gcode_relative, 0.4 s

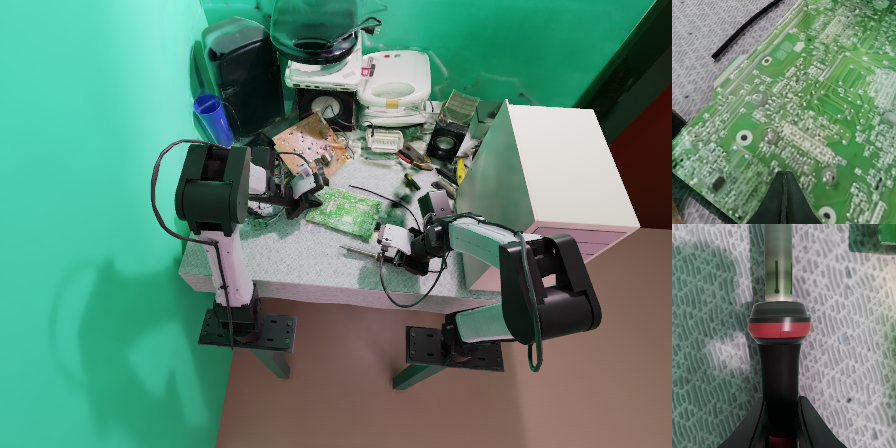R 199 -106 19, 8 41 -91, 98 -18 0, 15. L 347 111 26, 26 -77 -59, -94 -33 2, 0. Camera -177 31 843, 49 3 -87, 8 -100 2

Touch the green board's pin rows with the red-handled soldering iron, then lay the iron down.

T1 G91 G1 X1.3 Y1.7 Z28.4 A-2.7 B0.8 C-0.6 S0.0
